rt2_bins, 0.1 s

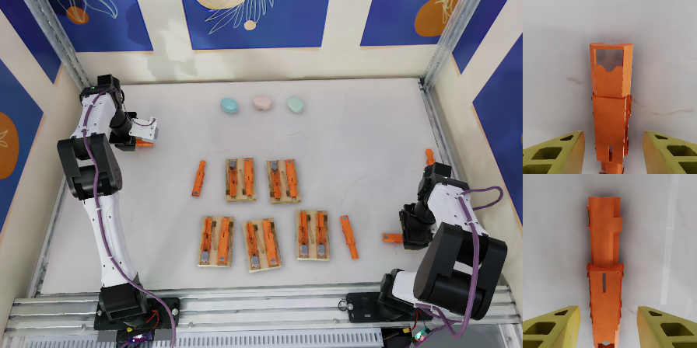R 170 -380 33, -1 0 -100, -100 9 1, 36. L 513 392 23, 17 -1 -99, -98 6 -17, 35. Camera -178 -4 954, 51 0 -86, -3 -100 -2

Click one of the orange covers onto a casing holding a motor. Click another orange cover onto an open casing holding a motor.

0 128 128 127 129 130 128 155 128 128 128 128 128 128 155
